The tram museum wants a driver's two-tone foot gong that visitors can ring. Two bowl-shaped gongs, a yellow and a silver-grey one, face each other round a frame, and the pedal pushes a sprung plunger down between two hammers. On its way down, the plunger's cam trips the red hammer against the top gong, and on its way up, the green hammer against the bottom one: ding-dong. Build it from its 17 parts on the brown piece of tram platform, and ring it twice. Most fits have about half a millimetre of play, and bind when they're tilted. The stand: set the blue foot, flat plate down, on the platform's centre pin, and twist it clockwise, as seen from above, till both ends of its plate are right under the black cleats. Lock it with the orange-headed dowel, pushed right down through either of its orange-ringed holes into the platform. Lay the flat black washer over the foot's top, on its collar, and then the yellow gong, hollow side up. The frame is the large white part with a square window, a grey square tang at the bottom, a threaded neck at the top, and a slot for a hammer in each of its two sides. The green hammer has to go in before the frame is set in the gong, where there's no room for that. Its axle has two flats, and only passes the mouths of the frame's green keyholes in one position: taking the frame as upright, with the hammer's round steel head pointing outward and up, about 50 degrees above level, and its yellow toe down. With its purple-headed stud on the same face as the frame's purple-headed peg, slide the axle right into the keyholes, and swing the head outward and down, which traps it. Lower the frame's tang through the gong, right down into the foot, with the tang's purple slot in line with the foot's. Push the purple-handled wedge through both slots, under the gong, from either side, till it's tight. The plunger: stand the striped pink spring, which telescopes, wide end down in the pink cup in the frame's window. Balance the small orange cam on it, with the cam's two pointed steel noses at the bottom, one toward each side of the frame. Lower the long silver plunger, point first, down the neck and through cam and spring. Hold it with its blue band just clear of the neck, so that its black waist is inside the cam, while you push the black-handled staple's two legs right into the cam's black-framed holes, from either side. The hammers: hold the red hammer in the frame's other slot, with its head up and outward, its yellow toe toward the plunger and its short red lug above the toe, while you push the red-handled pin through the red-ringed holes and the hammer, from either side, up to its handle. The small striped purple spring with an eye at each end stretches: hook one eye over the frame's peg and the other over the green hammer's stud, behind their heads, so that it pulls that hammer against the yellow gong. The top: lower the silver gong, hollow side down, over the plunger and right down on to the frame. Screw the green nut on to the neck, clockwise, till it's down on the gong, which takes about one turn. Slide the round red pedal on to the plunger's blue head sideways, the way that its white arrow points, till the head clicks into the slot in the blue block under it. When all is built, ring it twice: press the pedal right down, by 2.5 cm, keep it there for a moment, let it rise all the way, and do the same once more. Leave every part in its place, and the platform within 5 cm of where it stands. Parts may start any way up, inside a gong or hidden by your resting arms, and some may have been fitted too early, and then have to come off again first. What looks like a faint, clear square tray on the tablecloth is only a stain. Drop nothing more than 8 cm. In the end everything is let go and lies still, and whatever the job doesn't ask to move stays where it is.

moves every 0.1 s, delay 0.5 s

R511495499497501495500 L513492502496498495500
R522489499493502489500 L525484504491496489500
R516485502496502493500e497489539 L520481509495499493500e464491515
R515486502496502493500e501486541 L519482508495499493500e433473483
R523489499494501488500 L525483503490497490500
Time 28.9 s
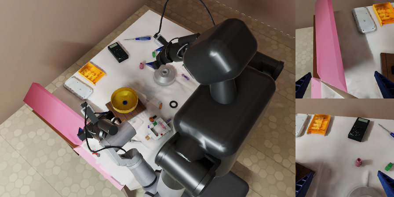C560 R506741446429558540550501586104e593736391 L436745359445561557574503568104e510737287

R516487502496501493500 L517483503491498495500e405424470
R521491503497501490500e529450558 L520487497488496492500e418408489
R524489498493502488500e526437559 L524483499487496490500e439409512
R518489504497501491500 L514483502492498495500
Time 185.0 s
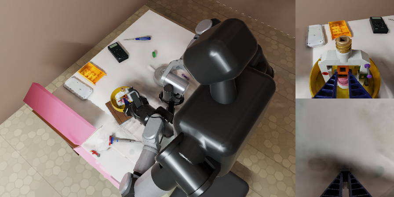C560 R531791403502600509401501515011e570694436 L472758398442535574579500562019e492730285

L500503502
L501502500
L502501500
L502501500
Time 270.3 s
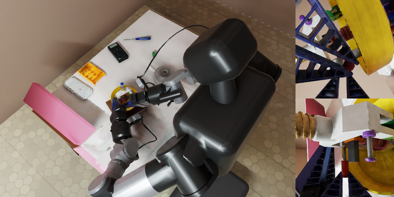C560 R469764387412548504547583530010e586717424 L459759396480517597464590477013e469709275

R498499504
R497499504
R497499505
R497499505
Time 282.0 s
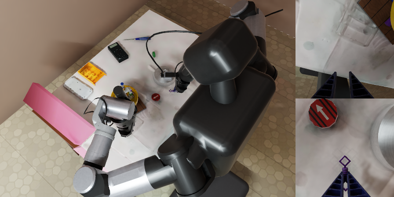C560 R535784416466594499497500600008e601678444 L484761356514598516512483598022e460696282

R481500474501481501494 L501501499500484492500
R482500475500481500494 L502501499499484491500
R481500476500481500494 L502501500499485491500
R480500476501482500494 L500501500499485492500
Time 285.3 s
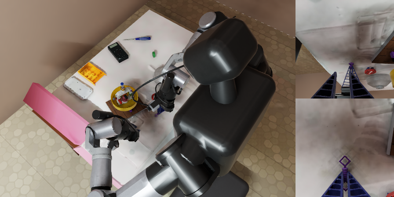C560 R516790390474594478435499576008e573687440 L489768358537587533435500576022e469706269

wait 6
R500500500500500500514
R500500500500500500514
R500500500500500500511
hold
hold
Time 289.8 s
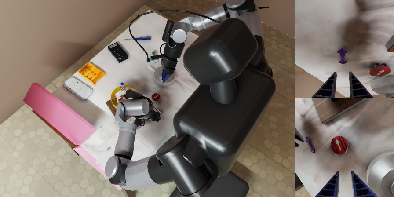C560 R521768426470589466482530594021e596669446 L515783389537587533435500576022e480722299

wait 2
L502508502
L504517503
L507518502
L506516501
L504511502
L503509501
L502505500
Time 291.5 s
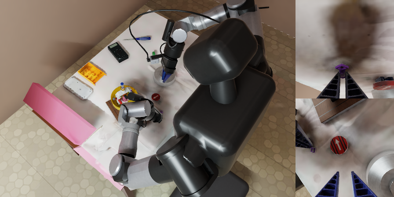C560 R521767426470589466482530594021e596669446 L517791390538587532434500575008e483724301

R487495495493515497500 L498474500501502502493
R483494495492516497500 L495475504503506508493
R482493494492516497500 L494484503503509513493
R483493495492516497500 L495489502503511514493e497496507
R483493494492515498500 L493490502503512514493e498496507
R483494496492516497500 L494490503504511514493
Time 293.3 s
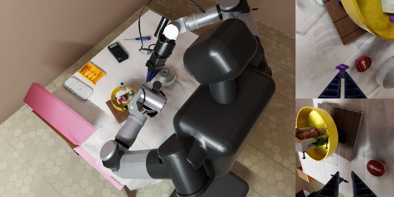C560 R500758420453579462560561552021e589672446 L504775394493592538488461591008e475714309

R485494492492515497500 L493491502502511514493
R492497495495508498500 L492492502503511515493
R498499496 L493492502503511514493
R500501498 L493492501502511514493
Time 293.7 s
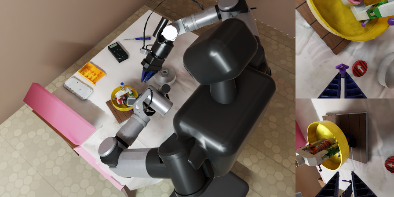C560 R493756418447577464573563527021e587671445 L500771395480587545512457589008e473712310

R500501498 L492491502503511515493
R500501498 L492492502503512514493
L493493502502512514493
L492492502503511515493e497499495
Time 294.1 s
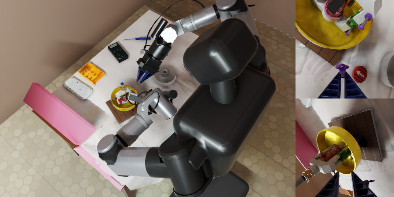C560 R490754416444576465577562512021e586670445 L496768396470580552535458584008e472710311

L494492502503511514493e497500493
L494494500502510513493
L493493501502511514493
L492493502502511515493
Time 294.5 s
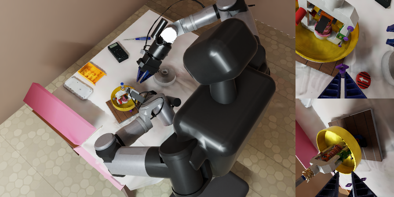C560 R490754416444576465577562512021e586670445 L492764397463570561556464575008e469707310

L492494502503510514493
L497497501502506508493
L498504500500503503493
L498505503
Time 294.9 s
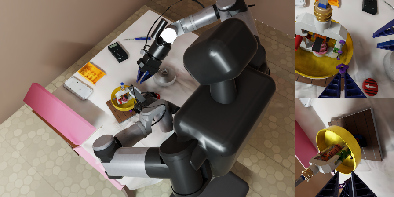C560 R490754416445576465577562512021e586670445 L488760399459558570574475563008e467706308

L496506502500501502493
L497505502
L498506501500501501493
L498506501
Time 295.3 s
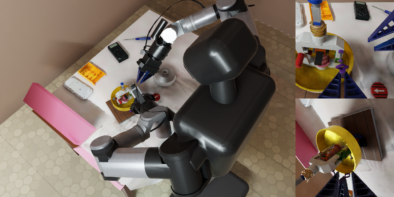C560 R490754416445576465577562512021e586670445 L486759399460551576582483555008e466704306

L498505500499501501493
L499503500
Le502504498
Le502504497
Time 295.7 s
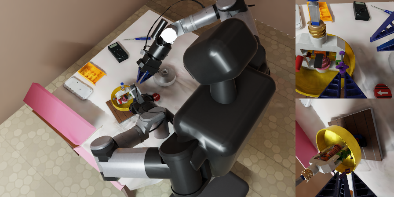C560 R490754416445576465577562512021e585670445 L484761401460549577583485553008e466704306

hold
hold
hold
hold
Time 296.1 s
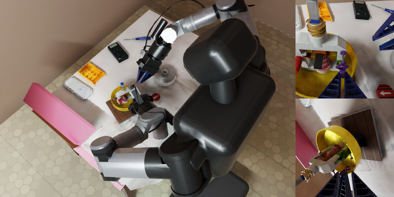C560 R490754416445576465577562512021e585670445 L484762401460550577584486553008e466704305

L501501501499501500493
hold
hold
hold
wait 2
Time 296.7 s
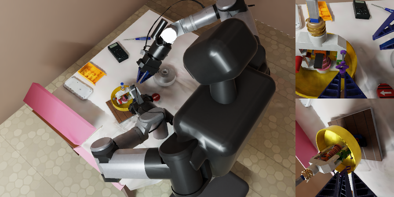C560 R490754416445576465577562512021e585670445 L484763401460550577584486552008e466705305

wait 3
L499500501
L499500502
L498499503
L498499503
L498500503
L498500503
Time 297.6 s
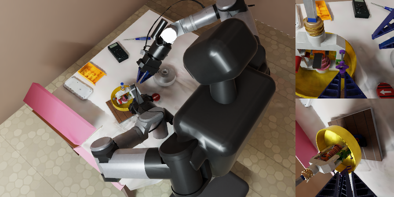C560 R490754416445576465577562512021e585670445 L484763401460550577584487552008e466704305

L498500504
L498500504
L499500502
hold
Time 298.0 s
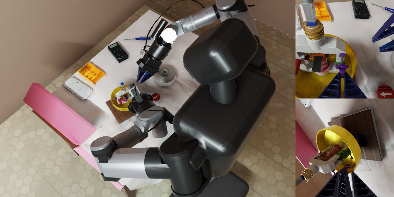C560 R490754416445576465577562512021e585670445 L483763402460550577584487552008e466704306

hold
hold
L501503500
L502506500
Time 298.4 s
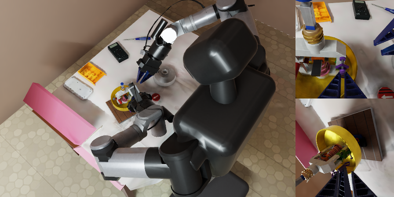C560 R490754416445576465577562512021e585670445 L482763403460550577584487552008e466704306

L502508499500500499493
L502508499
L502507499
L502507498500501500493
L502508498
L502508497
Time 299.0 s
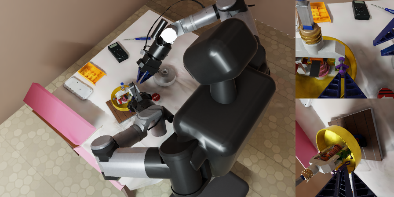C560 R490754416445576465577562512021e585670445 L482764404460550577584486552008e466705306

L502506498
L501504498
L501503498
L501503498
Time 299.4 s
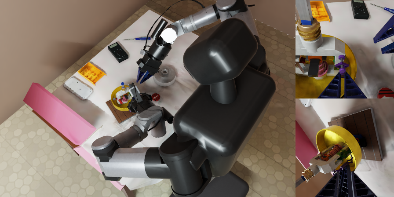C560 R490754416445576465577562512021e585670445 L483765404461549578585486551008e467705306

L501503498
L501503498
L501503498
L501502498
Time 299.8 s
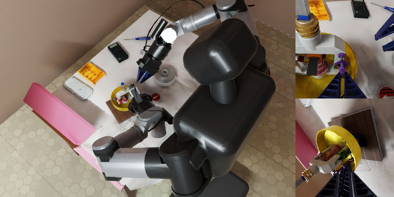C560 R490754416445576465577562512021e585670445 L483766404461550578585486551008e467706306

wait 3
L500501499501498501493
L500502499501497502493
L501503499
hold
L499500501
L499500502
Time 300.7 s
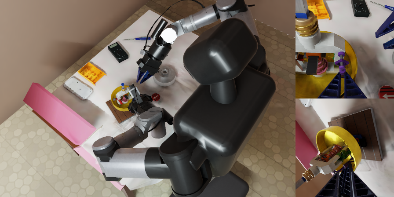C560 R490754416445576465577562512021e585670445 L483767404459549577584486553008e468707306

L498500502
L498499503
L498499503
L498498503
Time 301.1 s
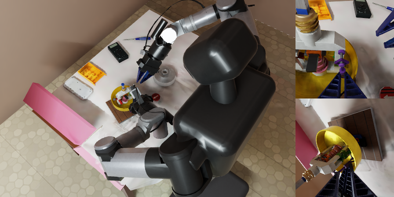C560 R490754416445576465577562512021e585670445 L483767404458549577584487553008e469708307

L497498504
L497498504
L497498504
L497498503
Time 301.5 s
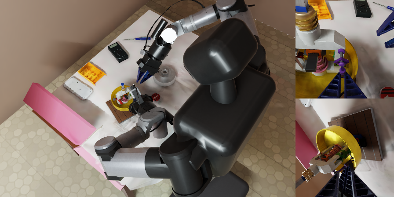C560 R490754416445576465577562512021e585670445 L483768404459549577584487553008e469708307

L497498503
L498498502
L498498502
L498498502
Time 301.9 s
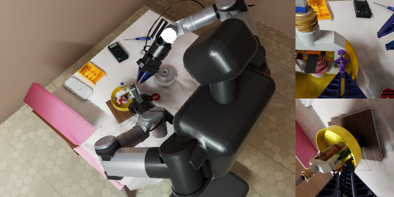C560 R490754416445576465577562512021e585670445 L483768405459549577584487553008e469707307

L498498502
L498498501
L498498501
L498498501
L498498501
L498498501
L499499501
L499499501
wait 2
L498499501499498499493
L498498501498497499493
L498498502
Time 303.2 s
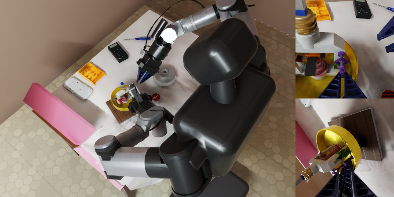C560 R490754416445576465577562512021e585670445 L482767405458549576583487554008e469707308

L498499502
hold
L499500501
hold
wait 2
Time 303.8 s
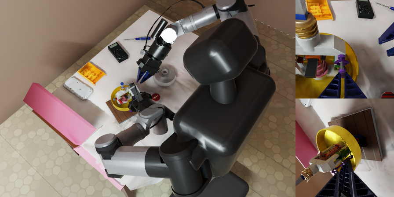C560 R490754416445576465577562512021e585670445 L482767406457550575582487556008e469707309

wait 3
L500498500502500498493
L501495500503499497493
L503494499506499492493
L504493500509500488493
L502496500505500493493
hold
hold
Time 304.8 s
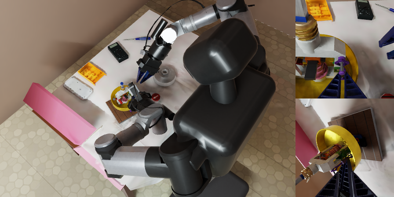C560 R490754416445576465577562512021e585670445 L482766406458550576582484556008e468707308

hold
hold
hold
L501500500500500500514
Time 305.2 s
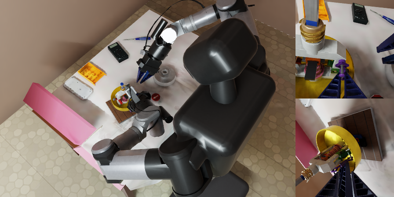C560 R490754416445576465577562512021e585670445 L482764407463548579579472554008e467707304

L501500500500500500505
hold
hold
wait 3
R508503507505494499537 L505494489
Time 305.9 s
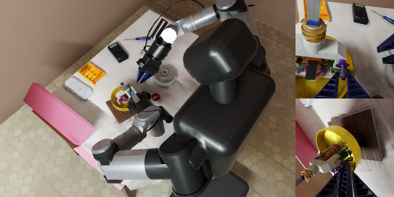C560 R490754416445576465577562512021e585670445 L482764406462548579579472555014e467707304

R515507514509488498537 L510487479
R516507519510487498523 L506490470502505503500
R515506519510488498505 L500494466503510507500
R509503512507493499500 L497502473501507505500
R510503512507493499500 L497502476502508505500e497493467
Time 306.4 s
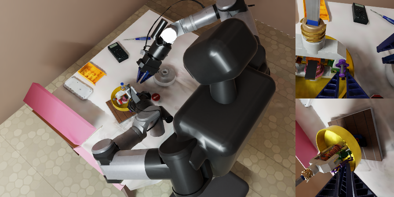C560 R491755416447577465577561517035e585670445 L483763405462548579579472555013e466706302

R516507515509489498500 L494501470503510507500
R511505512506492498500 L493506473501506505500
R511505513506492498500 L495503476502507505500
R515506515509489498500 L492502470503511508500
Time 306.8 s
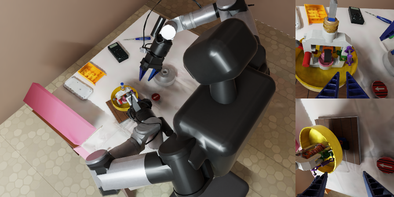C560 R497758422455583468573555540057e585669445 L483759393468541585587477544013e463702289

R511505511507493498500 L491507474500507506500
R511504511506493498500 L492506475501506506500
R515506514509489498500 L492501471504510508500
R512505512507492499500 L490507473500506506500
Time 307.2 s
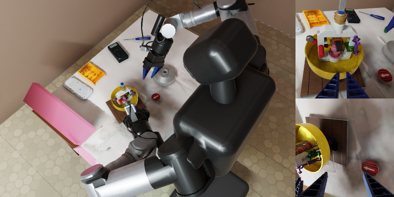C560 R503760427462588471568548556057e585668445 L481759382476533591594483531013e463698276

R512504510506492498500 L491506474500507506500e506489480
R516507514509489497500 L492502470503511508500e507487478
R512505511506492498500 L487506474501505507500
R513505510506491498500 L494504490
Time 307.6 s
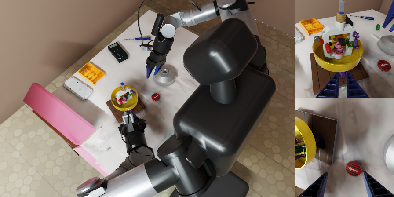C560 R508762432467591477560539569057e585667445 L478759372484528595598492519013e464692265

R517506516510488498500 L499501498
R519507517511487498500
R519507516510487497500
R512505509505493498500
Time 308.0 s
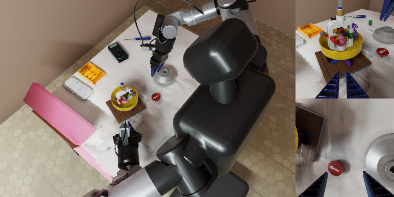C560 R512764436472594481552532579057e586666445 L475760363491524597600500509013e465688259

R510504508505494499500
R512505511507491498500
R513505510506491498500
R507502506503496499500
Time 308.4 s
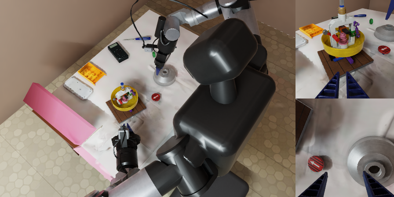C560 R519767443478597491537517591057e587664445 L475760362491524597600500509013e465688258

R506502505503497499500
R507503506504496499500
R507502505503496499500
R506502505503497500500
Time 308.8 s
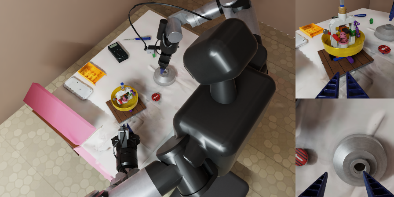C560 R523769446480598496526509596057e588664445 L475760362491524597600500509013e465688258

R505502505503497500500
R506502504502497499500
R505502504502497499500
R505501504502498499500
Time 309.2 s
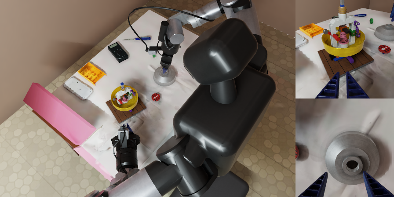C560 R525770448482598500521504598057e589664445 L475760362491524597600500509013e465687258

R503501502
R502500501
R502500501
hold
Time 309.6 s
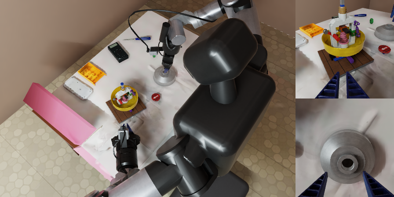C560 R526770450482598503517500599057e589663446 L475760362491524597600500509013e465687258

R502500501
R502500501
R502500501
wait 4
R499509500500492500500
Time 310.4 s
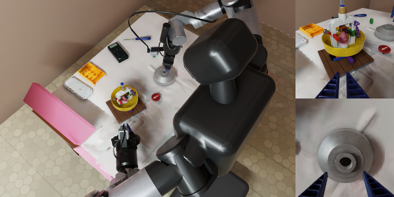C560 R527771450482598503516500599057e589664446 L475760362491524597600500509013e465687258

R498518500500485500500
R499520499499486499500
R499517500500488499500
R498512501500492500500
R499509500499495500500
R499505500
R499502499
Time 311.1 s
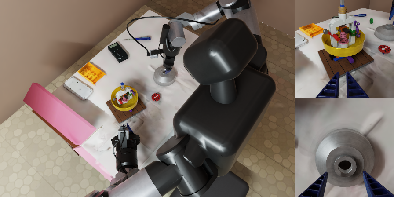C560 R527776451483599500499500600057e588666446 L475760362491524597600500509013e465687258

R499501499500500501460
R499501499500500501460
R499501499500500500460
R500501499500500500461
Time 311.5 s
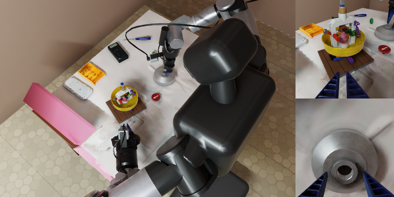C560 R527779451483599499490500599057e587668445 L475760362491524597600500509013e465687258

R500501499500500500461
R500501499500500500461
R500486499
R500471499
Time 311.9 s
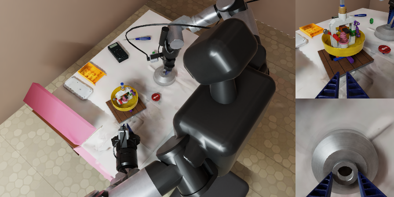C560 R526779451483599499490499599040e587669445 L475760362491524597600500509013e465687258

R491456497
R486449493
R479450486
R474454481
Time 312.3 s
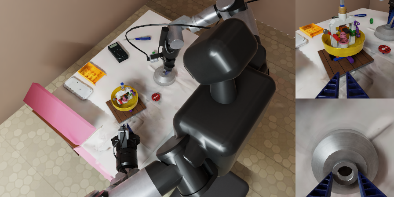C560 R528778450484599499489500599040e587667445 L475760362491524597600500509013e465687258

R471456477
R471456477
R471456477500500501490
R471456477
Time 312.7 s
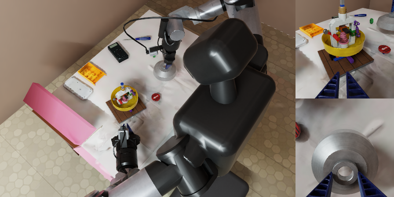C560 R524759448484599499490499600040e589659445 L475760362491524597600500509013e465687258

R469458477
R468460476
R466464473500501502490
R464467471
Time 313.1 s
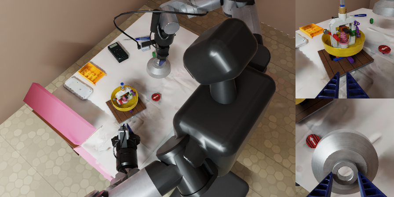C560 R514742438484599499491500600040e582653443 L475760362491524597600500509013e465687258

R467478472
R469487475
R473492477
R472496476
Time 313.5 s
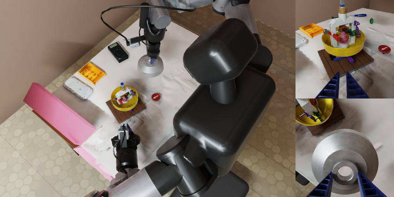C560 R502726428484599499492499600040e572648439 L475760362491524597600500509013e465687258

R472501476
R474503478
R483500486
R486500489
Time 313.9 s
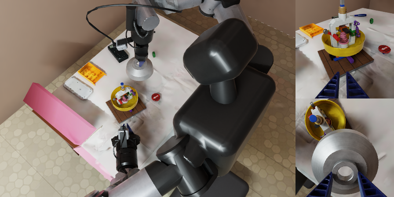C560 R488720417483599499491499600040e558646432 L475760362491524597600500509013e465687258

R485500488
R486500487
R488499491
R490500492
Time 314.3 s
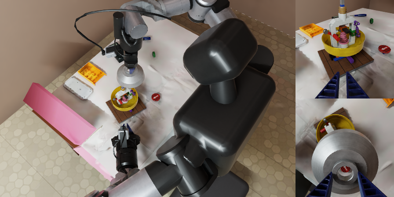C560 R480721410483599499491499600040e550647427 L475760362491524597600500509013e465687258

R492499493
R493499494
R493499495
R494499495
